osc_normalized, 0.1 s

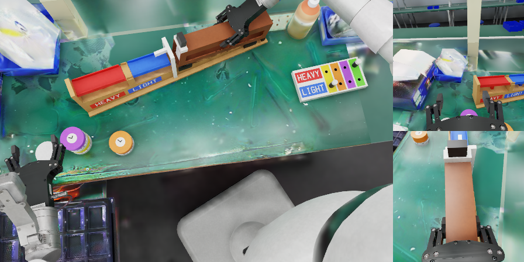R 543 -174 115, 9 75 -66, 99 -14 -2, 47. L 466 331 269, 93 -25 -26, -26 -97 -2, 71. Camera 192 124 948, 19 -12 -97, -53 -85 0

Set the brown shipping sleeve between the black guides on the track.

[0.004, 0.003, 0.003, 0.000, 0.000, 0.000, 0.25, 0.000, 0.000, 0.000, 0.000, 0.000, 0.000, -1.00]
